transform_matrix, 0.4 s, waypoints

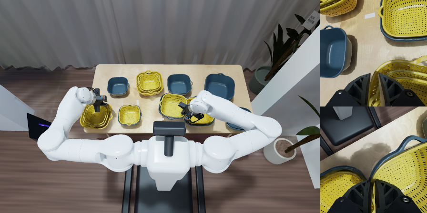R 316 -114 172, 15 26 -95, 46 83 30, 4. L 414 400 124, 32 -32 -89, -95 -8 -31, 12. Camera -193 31 1240, 46 0 -89, 1 -100 0
right matrix: -0.874 0.461 0.152 0.316 0.486 0.833 0.264 -0.114 -0.005 0.305 -0.952 0.172; gripper: 0.004
left matrix: -0.031 -0.947 0.320 0.414 -0.944 -0.078 -0.322 0.400 0.330 -0.312 -0.891 0.124; gripper: 0.012

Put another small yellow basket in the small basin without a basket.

right matrix: -0.930 0.351 0.112 0.330 0.368 0.881 0.299 -0.275 0.006 0.319 -0.948 0.171; gripper: 0.000
left matrix: 0.040 -0.938 0.344 0.293 -0.941 -0.151 -0.302 0.438 0.336 -0.312 -0.889 0.122
